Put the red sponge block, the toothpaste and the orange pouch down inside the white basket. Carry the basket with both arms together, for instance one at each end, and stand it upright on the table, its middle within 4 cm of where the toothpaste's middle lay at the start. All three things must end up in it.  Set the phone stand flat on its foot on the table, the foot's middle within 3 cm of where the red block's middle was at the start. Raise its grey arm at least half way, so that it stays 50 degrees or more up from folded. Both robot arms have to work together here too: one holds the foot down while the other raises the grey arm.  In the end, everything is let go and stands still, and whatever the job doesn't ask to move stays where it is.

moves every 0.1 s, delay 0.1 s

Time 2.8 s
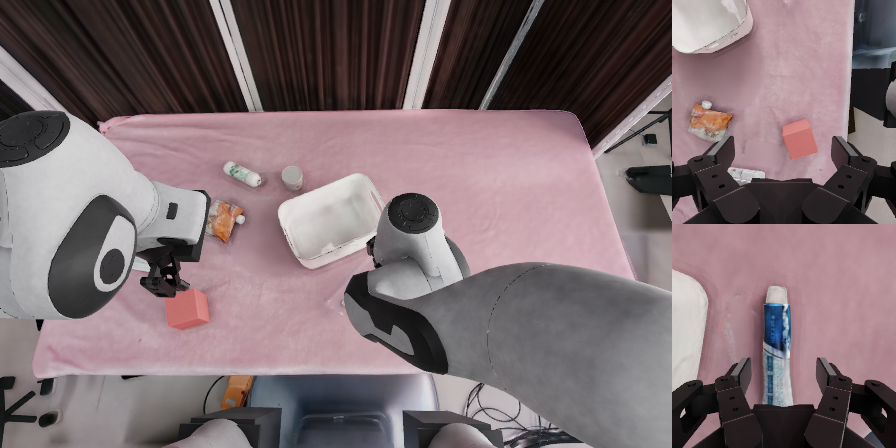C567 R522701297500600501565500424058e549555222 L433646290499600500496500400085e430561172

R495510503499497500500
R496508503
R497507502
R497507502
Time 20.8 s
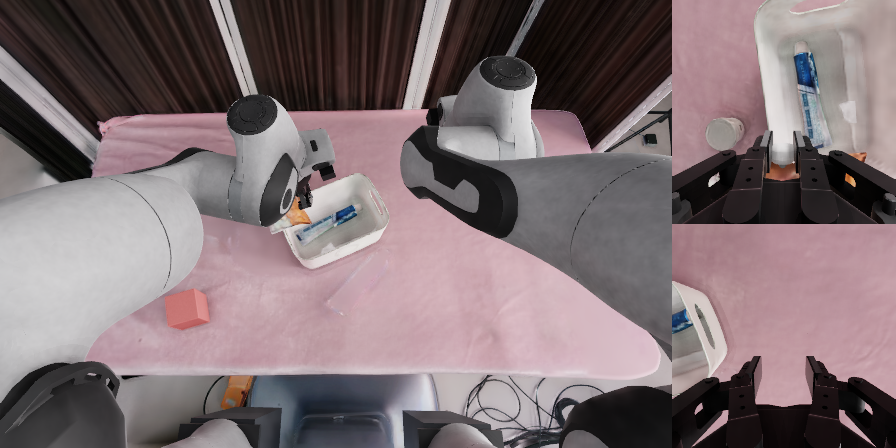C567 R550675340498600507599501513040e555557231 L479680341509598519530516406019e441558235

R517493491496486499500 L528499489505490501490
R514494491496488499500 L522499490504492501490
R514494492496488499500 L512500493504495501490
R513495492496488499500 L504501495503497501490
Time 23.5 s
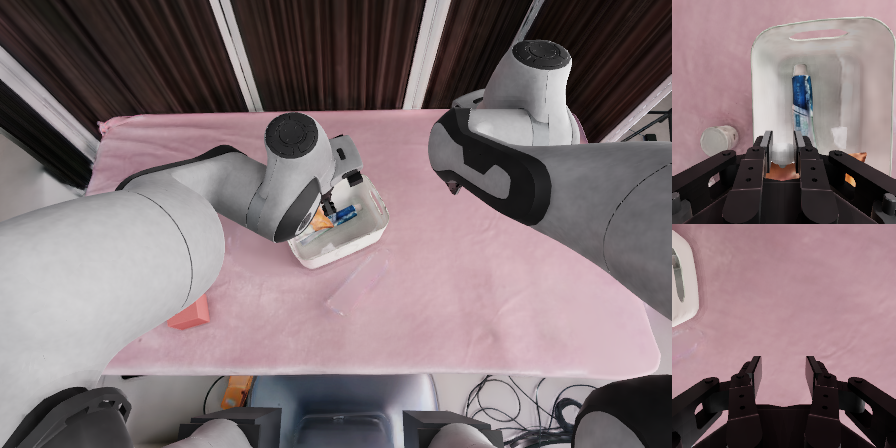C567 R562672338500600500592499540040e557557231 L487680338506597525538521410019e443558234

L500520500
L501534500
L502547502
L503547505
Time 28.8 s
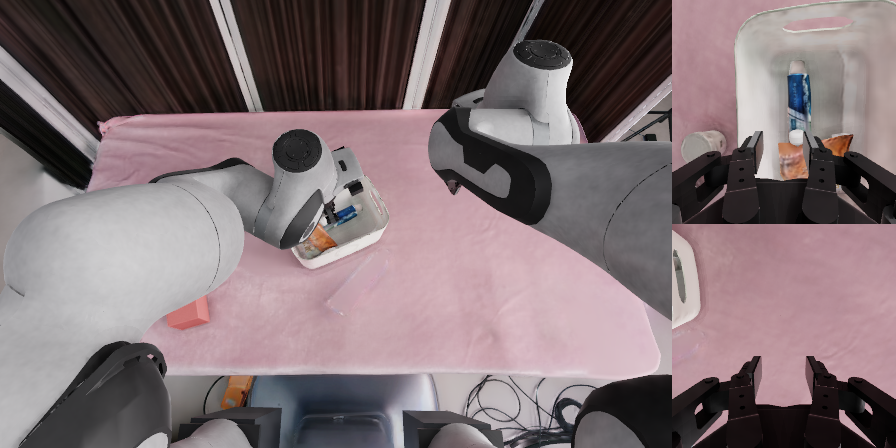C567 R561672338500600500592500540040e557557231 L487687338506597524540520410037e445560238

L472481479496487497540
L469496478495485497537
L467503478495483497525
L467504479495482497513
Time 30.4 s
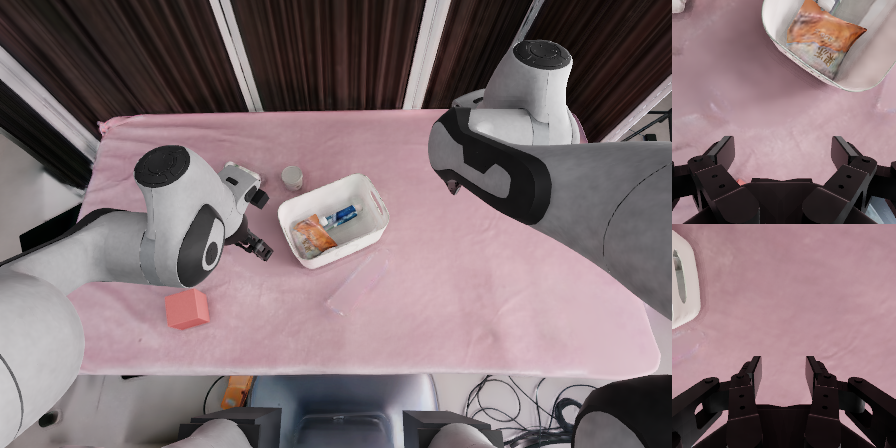C567 R561672338500600500592500540040e557557231 L446680308506600504586497448085e429553208

L463496478496479500500
L461495478496479501500
L463496479496480502500
L460496478496480502500
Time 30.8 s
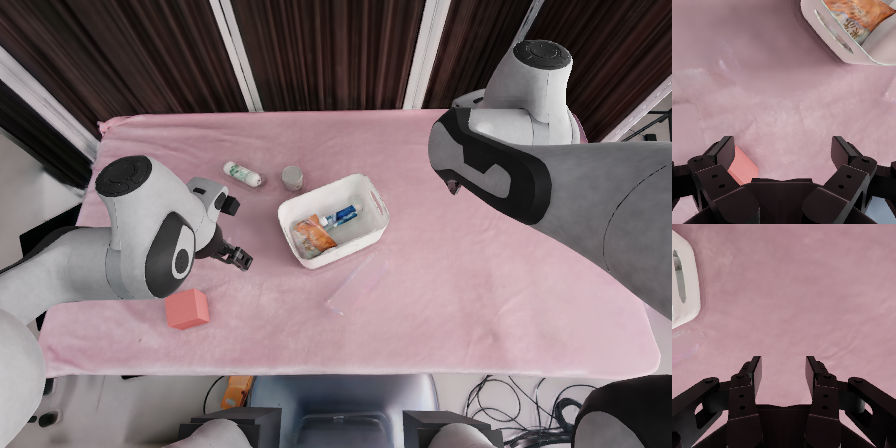C567 R561672338500600500592500540040e557557231 L436679300507600498593493465085e427553201

L458496478496480503500
L458496479497481504500
L456496478496480505500
L454496477496480506500
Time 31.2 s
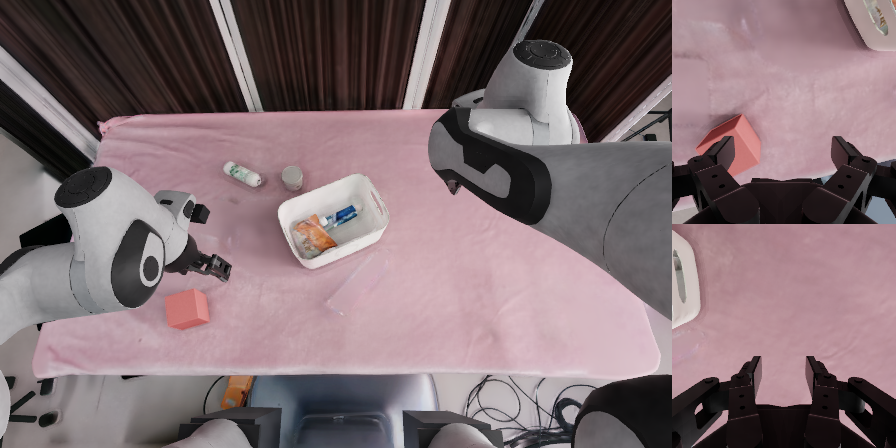C567 R561672338500600500592500540040e557557231 L425679291509599493598490485085e427554195

L456496479496481506500
L458501480495480507500
L461506482495480507500
L465509485495482507500
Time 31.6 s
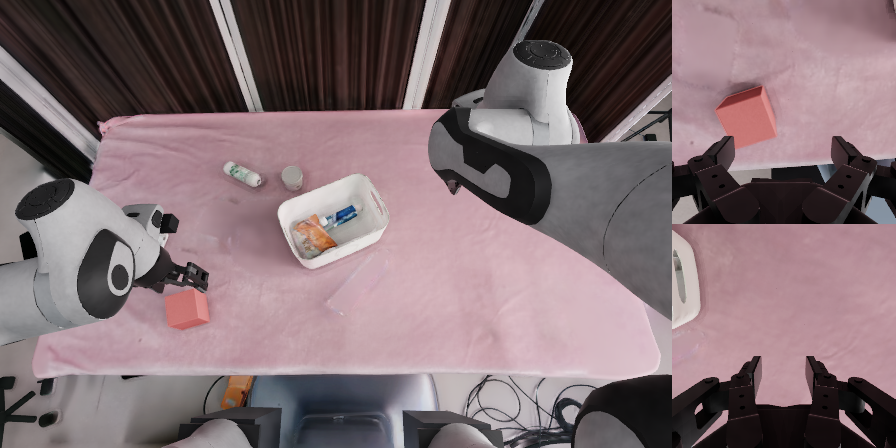C567 R561672338500600500592500540040e557557231 L415680284509599489600491503085e428554191

L473513491496484507500
L478515496496487507500
L482517500496489507500
L483518503497491507500
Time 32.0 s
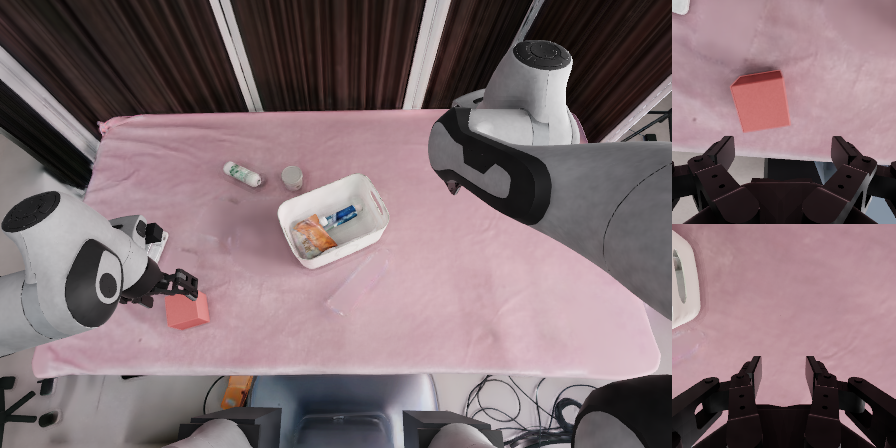C567 R561672338500600500592500540040e557557231 L412682280510599487599492515085e429554191

L483518505497492507500
L483518506497492507500
L482517507498493507500
L482517507498493507500
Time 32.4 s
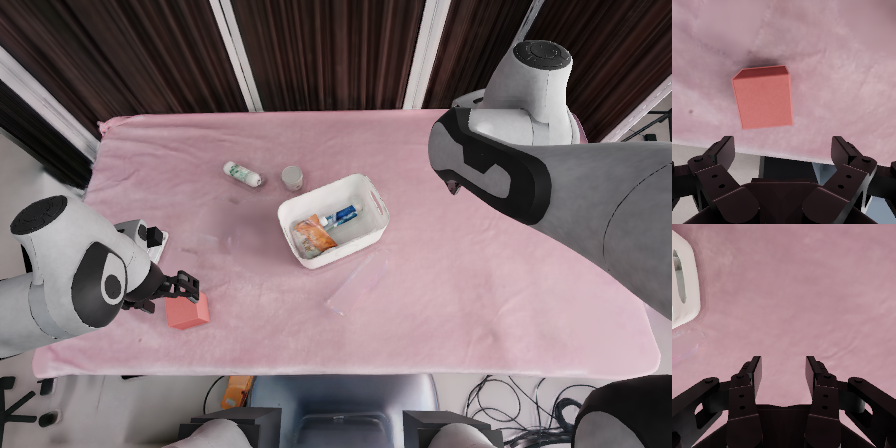C567 R561672338500600500592500540040e557557231 L412685279510598485598493521085e429554194

L483515507498494507500
L484512507498495507500
L485509508499496507500
L485507509500497507500
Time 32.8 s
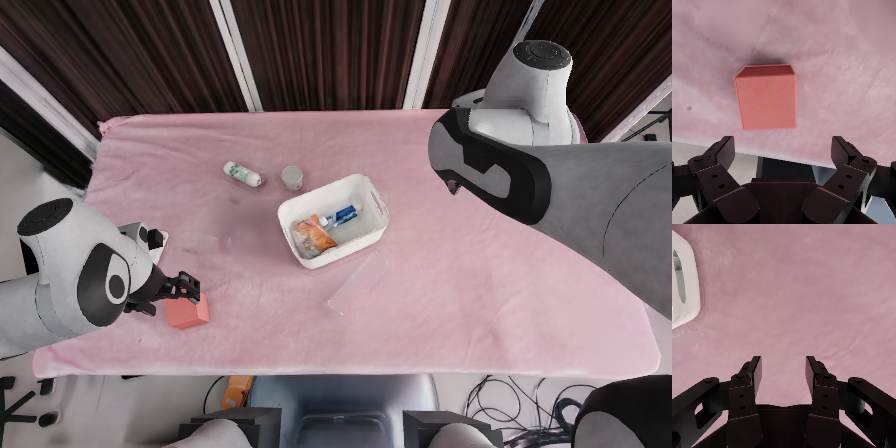C567 R561672338500600500592500540040e557557231 L411688278510598483597494525085e428553198

L485506509500498507500
L485506509500498506500
L488505507499498505500
L491504506499499503500
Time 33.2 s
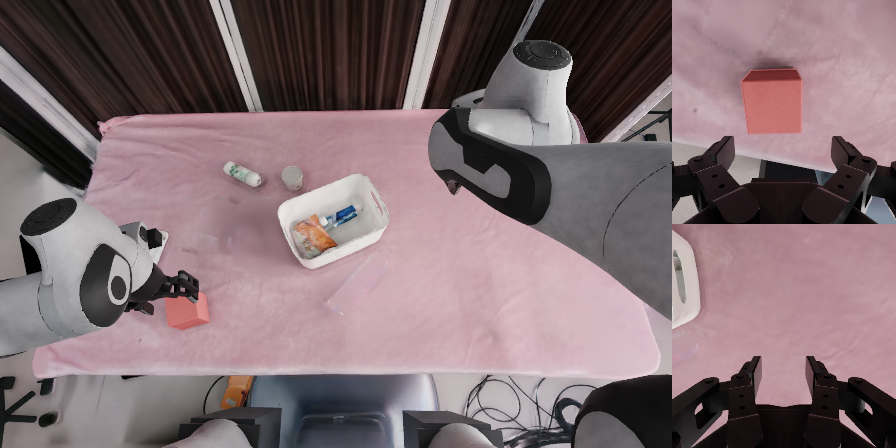C567 R561672338500600500592500540040e557557231 L409689279506598484597498526085e428553199

L493502505
L496500505
L498498503
L499498501
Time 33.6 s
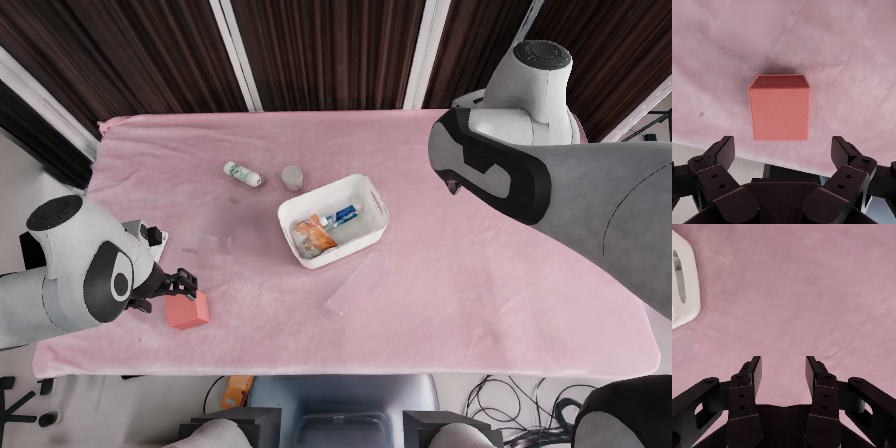C567 R561672338500600500592500540040e557557231 L407690281505598483596500527085e428553202

L500498499
L501498498
L502499498
L502498498
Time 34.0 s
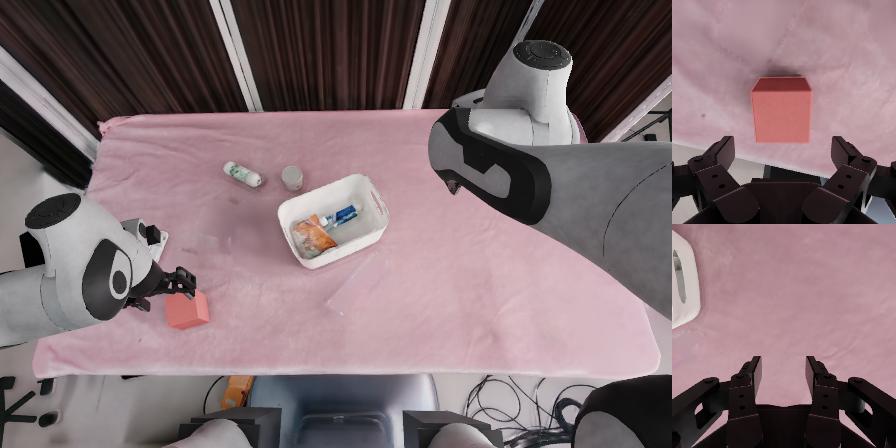C567 R561672338500600500592500540040e557557231 L407690281505598483596500527085e428553203

L502498498
L502498498
L502498498
L502498498
L501508498500499500500
L501518498
L500533499
L500547500
L500542500
L500542500
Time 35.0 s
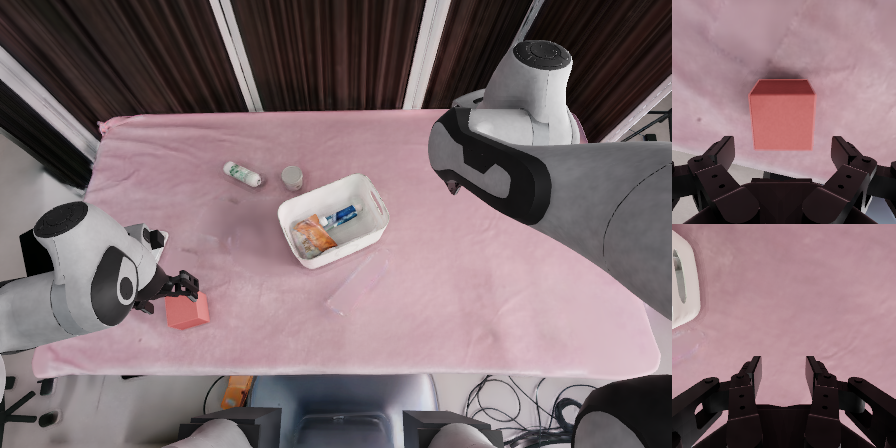C567 R561672338500600500592500540040e557557231 L407697280504599484596501527085e427553209

L501539502
L502532503
L503527503
L503519504
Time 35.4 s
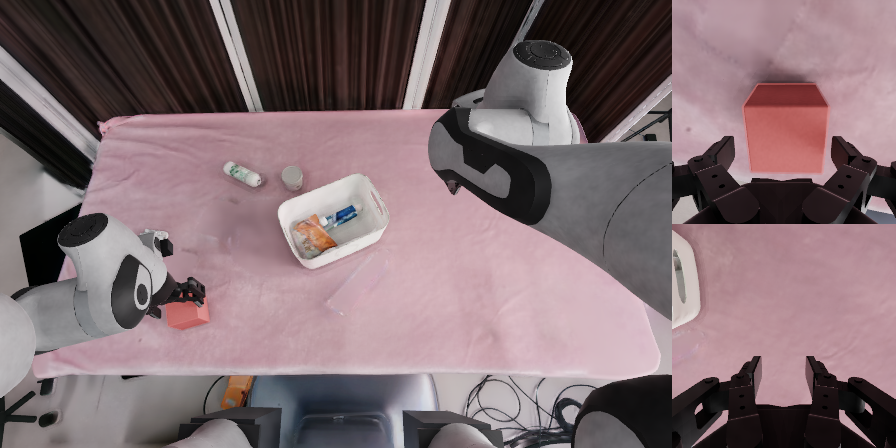C567 R561672338500600500592500540040e557557231 L406706279503598482596502527085e425554218

L503513505501498498500
L503509505501498498500
L503506506502498498500
L503505506502498498493
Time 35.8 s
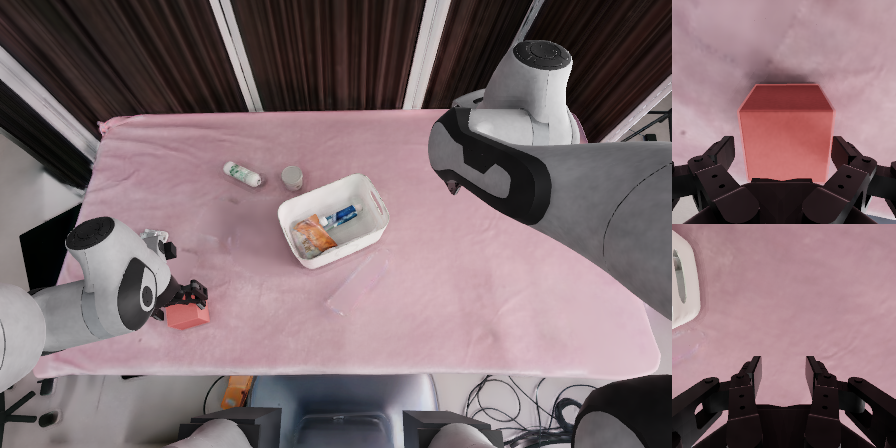C567 R561672338500600500592500540040e557557231 L406707279503598482596502527085e425554221

L503505506502498498493
L502504504501499498487
L501503502500500499493
L500502502500500499489
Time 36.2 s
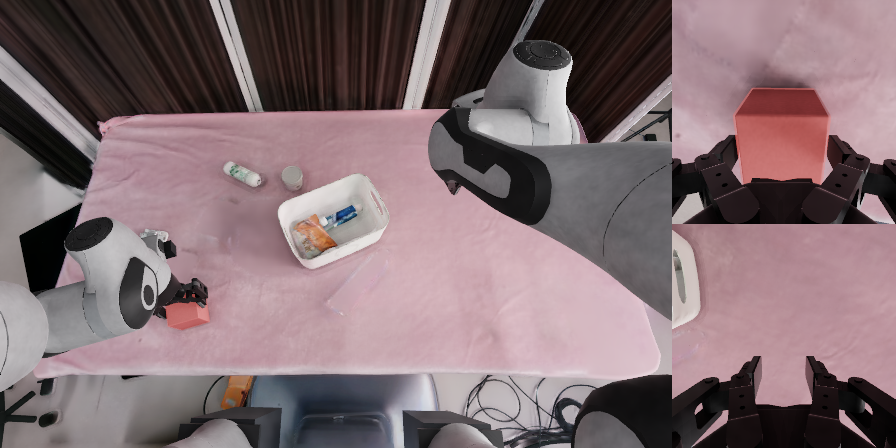C567 R561672338500600500592500540040e557557231 L407708280504598483596501529075e425554222

L500500502500500499495
L500499503500500499491
L499498502500500500495
L499498502500501500460
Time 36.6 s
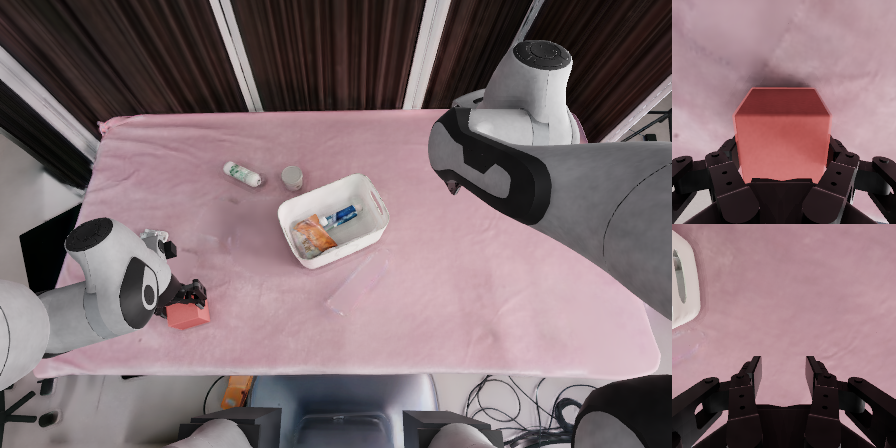C567 R561672338500600500592500540040e557557231 L407708280505598483596500529063e425554222

L500498501500501500460
L500498501500501500460
L500497500500500500460
L500486500500500499460
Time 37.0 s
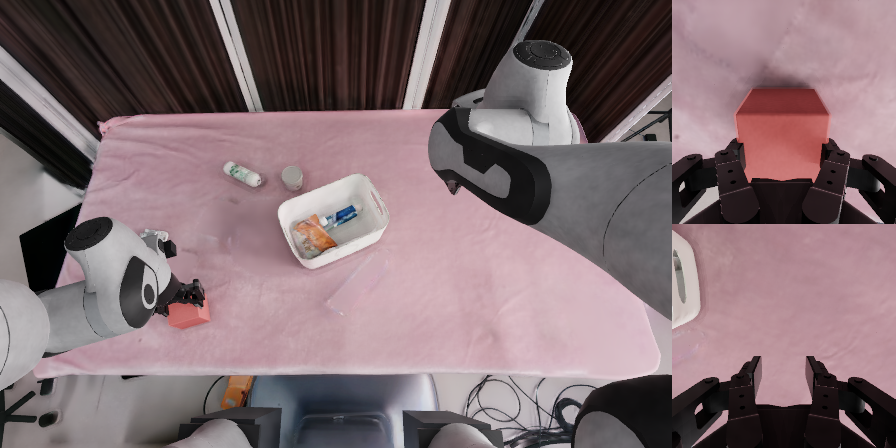C567 R561672338500600500592500540040e557557231 L407708281505599483596500529057e425554222

L500474500500500499460
L500451500
L500430499500499499490
L506415501502498500490
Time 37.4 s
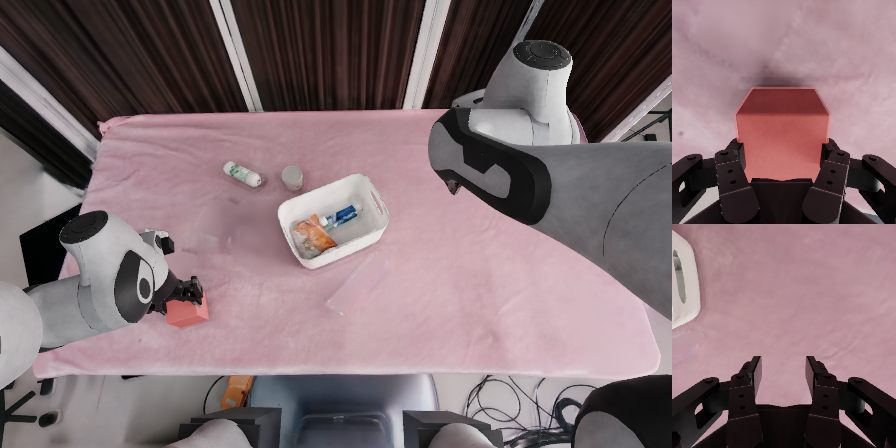C567 R561672338500600500592500540040e557557231 L407703281506598482596500529057e426554218

L511409502503497500490
L522426504503497502490
L531445507502496502490
L539463510501496502490
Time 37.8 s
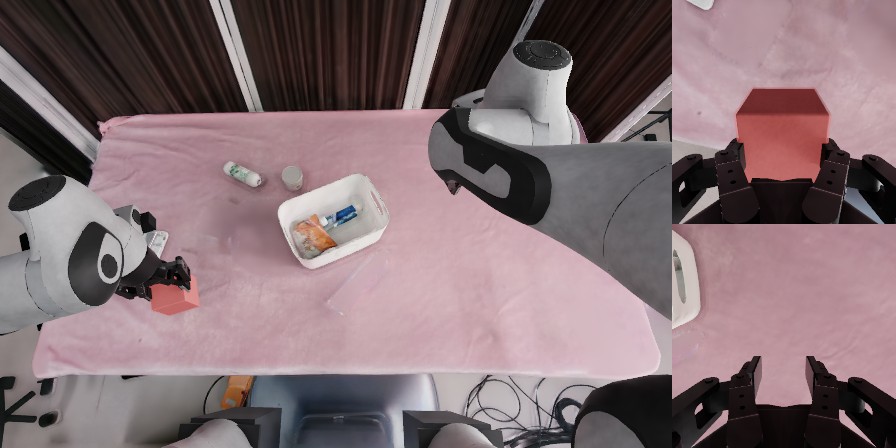C567 R561672338500600500592500540040e557557231 L412679286508599485596497529057e428553198

L531479506499496502490
L531489508498496502490
L533493510498496501490
L537495514498496501490
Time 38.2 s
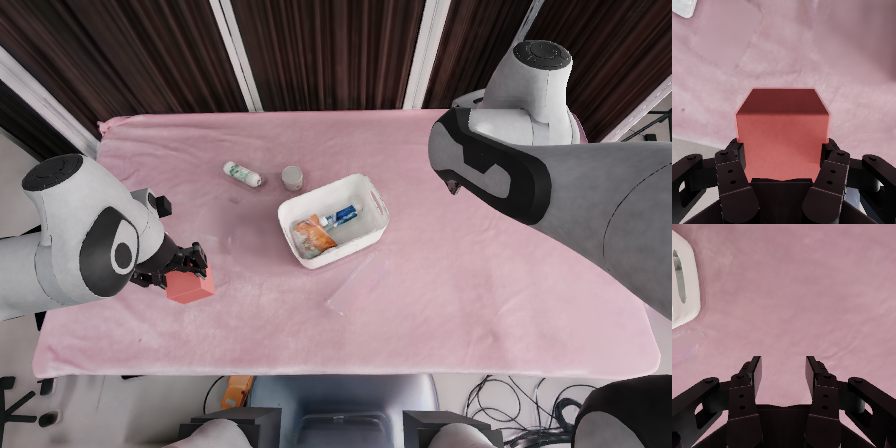C567 R561672338500600500592500540040e557557231 L422674290509599486595496530057e430554195

L530497512497496501490
L531499515497496502490
L533500517497496502490
L537500520498496502490
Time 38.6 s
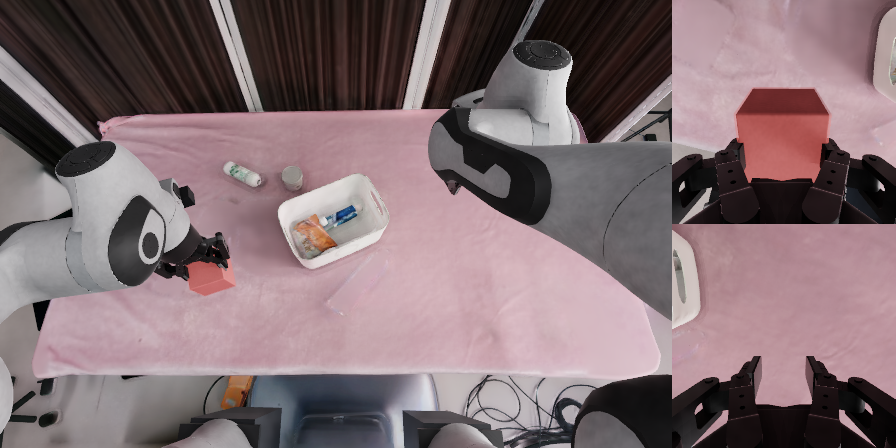C567 R561672338500600500592500540040e557557231 L433673294509599486595496531057e430553198

L530500517498496502490
L531500518499496501490
L533500520499496501490
L537500522499495501490
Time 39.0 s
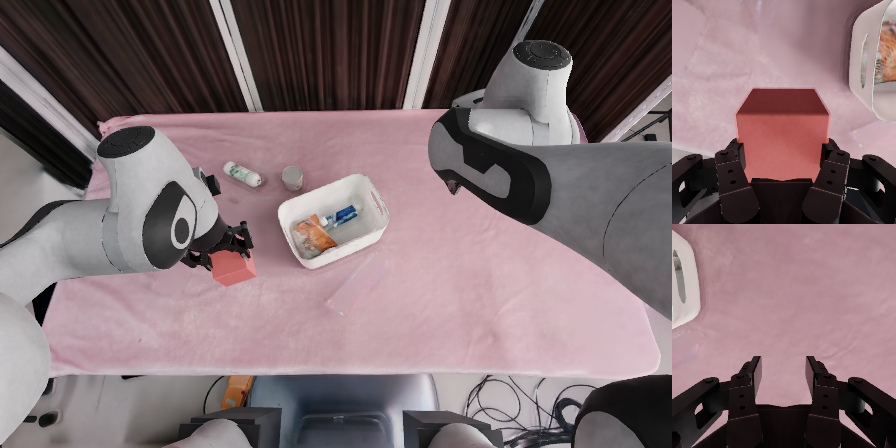C567 R561672338500600500592500540040e557557231 L442673298510598485595496532057e431553203

L530500518499496502490
L532501520499496502490
L534501521500496501490
L538500523500495501490
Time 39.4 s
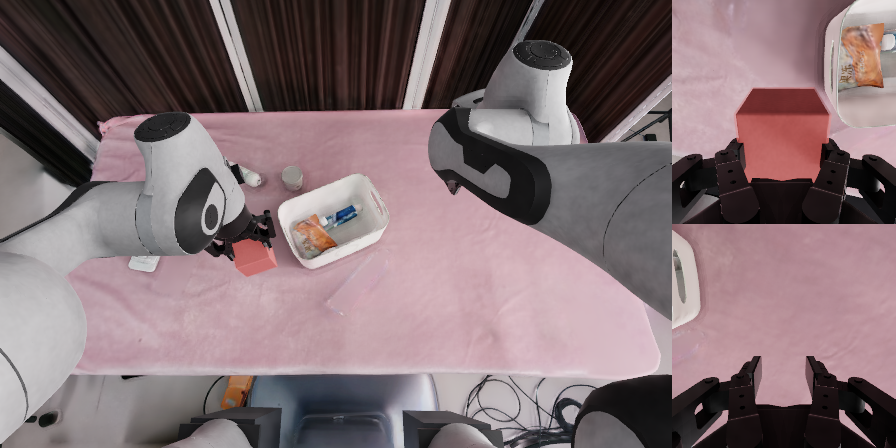C567 R561672338500600500592500540040e557557231 L454674304510598485594496533057e433553211

L530500519500496501490
L532500519499496501490
L534500521499496501490
L538499524500495501490
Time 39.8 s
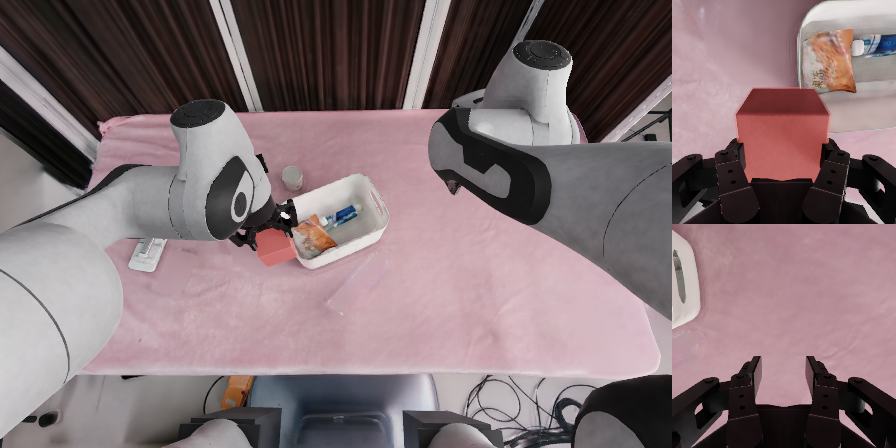C567 R561672338500600500592500540040e557557231 L464674310510598485594495534057e435554217

L531499520500496501490
L533500520500496501490
L535500521500495500490
L539499524500495500490
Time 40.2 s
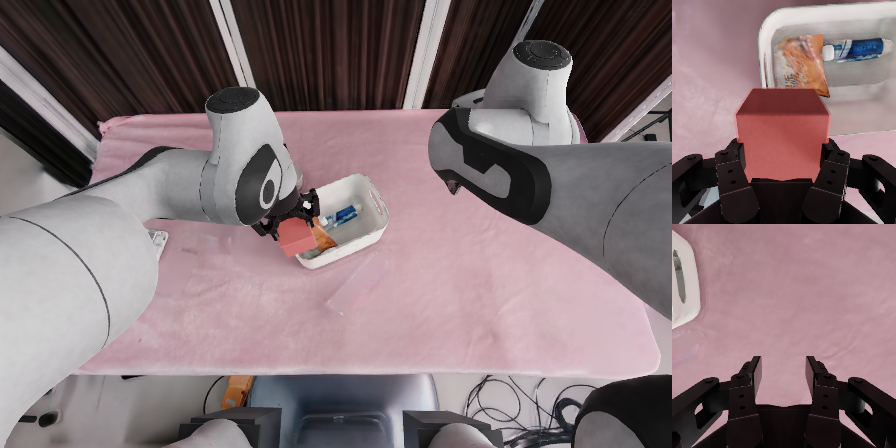C567 R561672338500600500592500540040e557557231 L474674314510598485594495534057e437555223

L531498520500496500490
L533498521499496501490
L534498522499496501490
L537498523499496501490
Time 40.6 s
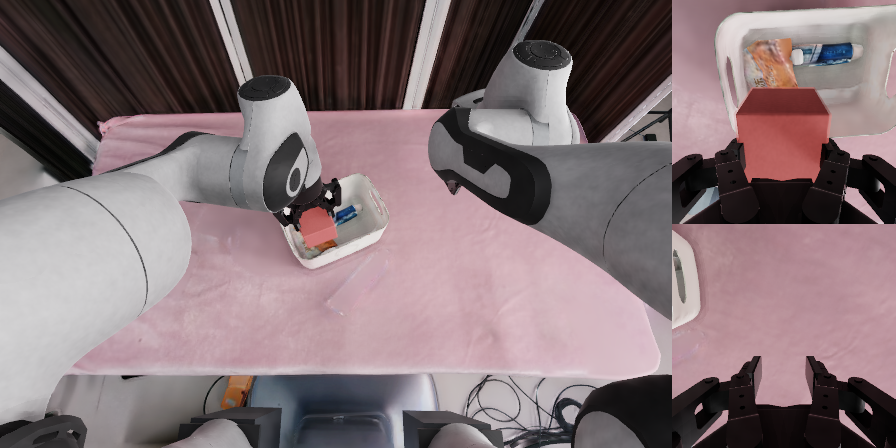C567 R561672338500600500592500540040e557557231 L484675320512598486593494536057e439557230

L530497519499496501490
L526497517499496502490
L520497516499496502490
L517495514500497503490
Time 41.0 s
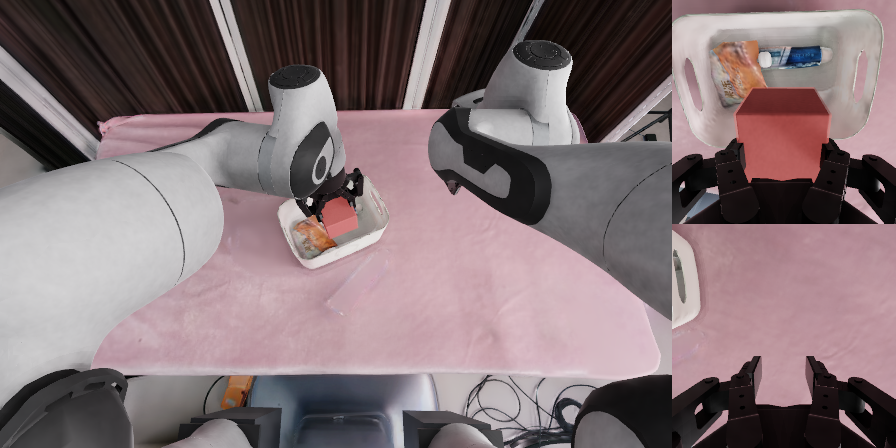C567 R561672338500600500592500540040e557557231 L496676326514598486592492538057e442560237

L513495512500497503490
L510494510500498503490
L507494509499498504490
L504494508499498504490
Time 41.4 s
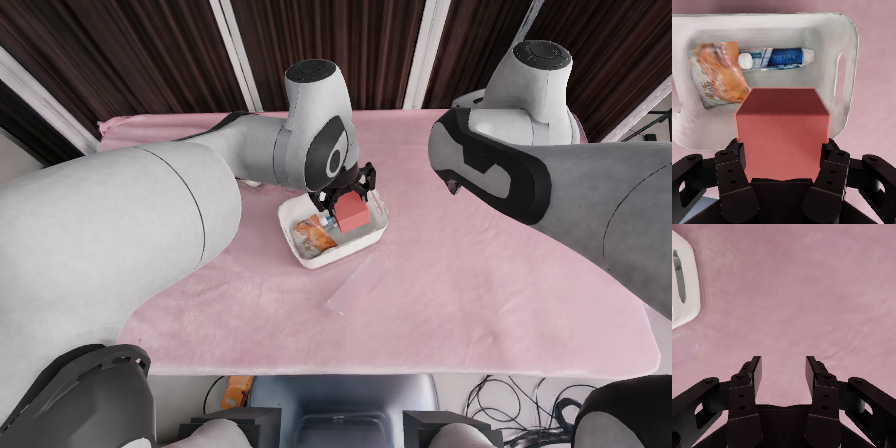C567 R561672338500600500592500540040e557557231 L501676328515598486592491538057e444561241

L503494508500498504490
L502494508500498504490
L502494507500498505490
L500494506500498505490
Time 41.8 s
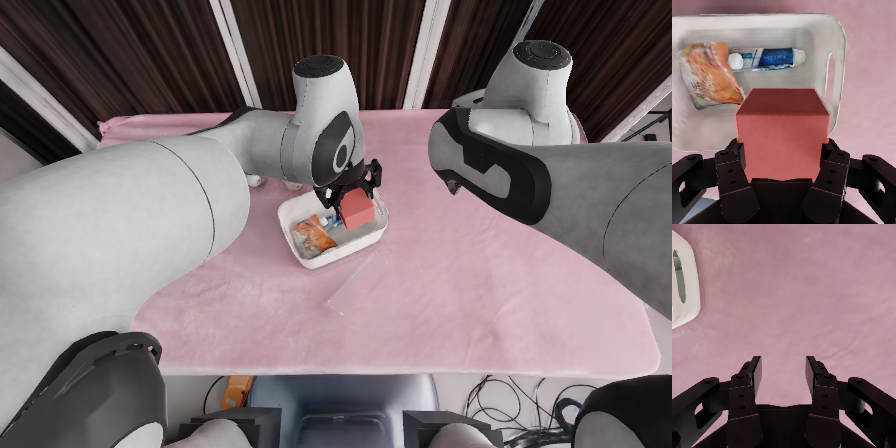C567 R561672338500600500592500540040e557557231 L504676330516598486592491538057e445562243

L498494505500498505490
L495494504500498505490
L493494503500498505490
L492494503501498505490
